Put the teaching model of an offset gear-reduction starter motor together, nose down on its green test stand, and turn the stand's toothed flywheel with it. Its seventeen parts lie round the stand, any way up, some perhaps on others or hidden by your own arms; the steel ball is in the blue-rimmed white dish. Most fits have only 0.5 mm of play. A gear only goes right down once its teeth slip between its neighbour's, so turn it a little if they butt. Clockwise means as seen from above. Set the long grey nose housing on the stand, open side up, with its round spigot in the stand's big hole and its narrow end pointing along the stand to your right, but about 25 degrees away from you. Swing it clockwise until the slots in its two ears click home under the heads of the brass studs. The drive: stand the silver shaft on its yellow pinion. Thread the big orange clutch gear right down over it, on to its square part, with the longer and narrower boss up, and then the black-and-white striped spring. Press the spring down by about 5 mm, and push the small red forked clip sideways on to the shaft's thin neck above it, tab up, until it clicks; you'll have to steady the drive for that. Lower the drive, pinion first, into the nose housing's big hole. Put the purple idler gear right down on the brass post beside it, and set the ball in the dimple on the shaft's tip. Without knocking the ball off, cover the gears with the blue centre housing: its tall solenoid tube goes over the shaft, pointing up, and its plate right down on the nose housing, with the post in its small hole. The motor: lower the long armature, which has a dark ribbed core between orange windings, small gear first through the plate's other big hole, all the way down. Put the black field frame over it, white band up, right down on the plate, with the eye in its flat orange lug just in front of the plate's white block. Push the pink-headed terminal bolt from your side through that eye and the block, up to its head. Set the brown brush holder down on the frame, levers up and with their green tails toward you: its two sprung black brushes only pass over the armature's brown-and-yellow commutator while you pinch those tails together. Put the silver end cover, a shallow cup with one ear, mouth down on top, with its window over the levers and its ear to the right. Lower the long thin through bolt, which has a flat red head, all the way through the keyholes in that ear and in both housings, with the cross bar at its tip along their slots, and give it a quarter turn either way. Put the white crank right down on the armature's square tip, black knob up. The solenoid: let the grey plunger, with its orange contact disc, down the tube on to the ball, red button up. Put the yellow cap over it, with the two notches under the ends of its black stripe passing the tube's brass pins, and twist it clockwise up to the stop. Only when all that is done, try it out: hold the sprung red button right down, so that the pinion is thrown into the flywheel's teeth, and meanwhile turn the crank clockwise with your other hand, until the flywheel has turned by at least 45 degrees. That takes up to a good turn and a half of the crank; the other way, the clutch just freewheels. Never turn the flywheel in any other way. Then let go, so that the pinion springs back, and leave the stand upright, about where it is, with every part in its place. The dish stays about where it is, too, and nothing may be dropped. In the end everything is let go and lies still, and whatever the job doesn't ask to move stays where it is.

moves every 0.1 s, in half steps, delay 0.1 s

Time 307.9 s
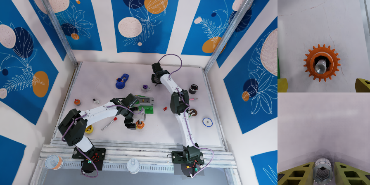C557 R543741439507587550599499487020 L505725339549587495487501401077

R500494498
R500494498
R500494498
R500496498
R500494498
R500496498
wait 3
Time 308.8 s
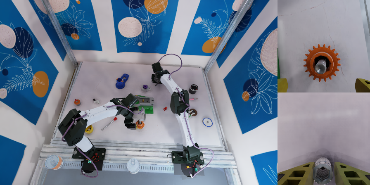C557 R543741439507586550599499487020 L505725339549587495487501401077

R499482486494498498490 L496484498499500484500
R501462472488498497490 L492470496501500470500
R489434468496500498490 L480456491500498458500
R477410471506500502490 L477436489502496450500
R471398483516502505490 L483430489504498450500
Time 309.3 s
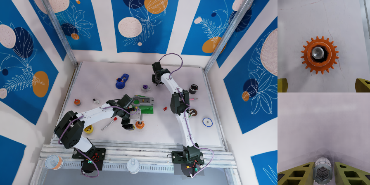C557 R545738434510590544599496487020 L499724339557582496492501400077

R460398468518500507490 L485436489502500452500
R454410452514500505490 L485442487502502454500
R455428440510498506490 L481444485500502454500
R460442468514500505490 L489448484502504462500
